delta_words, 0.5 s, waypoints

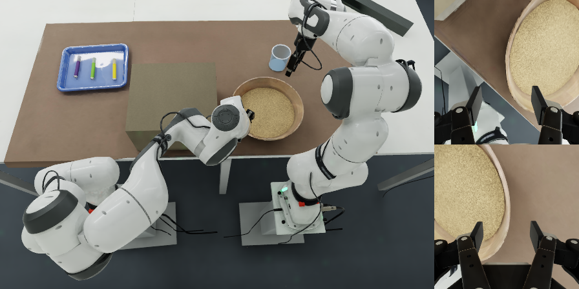R 320 937 739, -21 91 -36, 53 41 74, 61. L 106 904 443, 23 91 34, 54 -41 73, 60. Camera 1092, 1 92 39, 100 -1 0

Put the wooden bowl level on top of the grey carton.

R left 8 down 16 near 5 tipaway 1 tipleft 1 close 1 L right 20 down 47 away 18 ccw 1 tipright 1 close 1
